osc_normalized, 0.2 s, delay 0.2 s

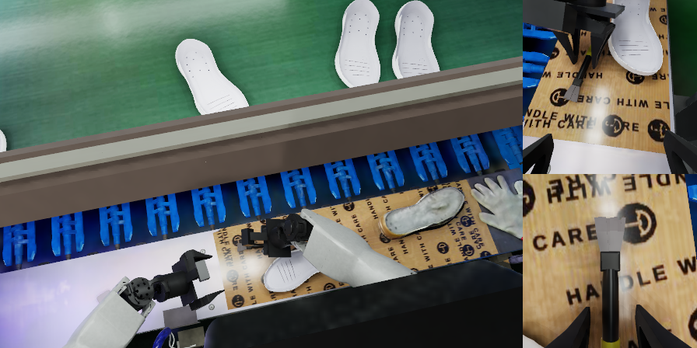R 374 4 -364, 6 42 -90, 99 -14 0, 35. L 308 150 -273, 12 -78 -62, -99 -15 -1, 89. Camera 165 56 793, 34 -7 -94, -20 -98 0

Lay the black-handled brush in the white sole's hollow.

[0.002, 0.000, 0.000, 0.000, 0.000, 0.000, 1.00, 0.000, 0.000, 0.000, 0.000, 0.000, 0.000, -0.99]
